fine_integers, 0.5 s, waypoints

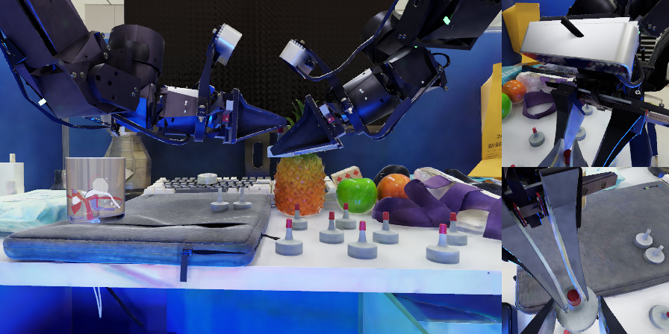R 428 -57 123, 27 82 -50, 95 -32 -1, 32. L 428 -49 158, 18 -98 -7, -98 -18 0, 7. Camera -25 -14 116, 100 -1 -3, -1 -100 0
42763,-5651,12292,-18696,-13417,-10772,3197,42775,-4906,15770,14039,-11614,13008,747

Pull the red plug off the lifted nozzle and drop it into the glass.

42701,-5486,10933,-18625,-13427,-10689,0,42824,-5121,16421,14275,-11507,12883,0
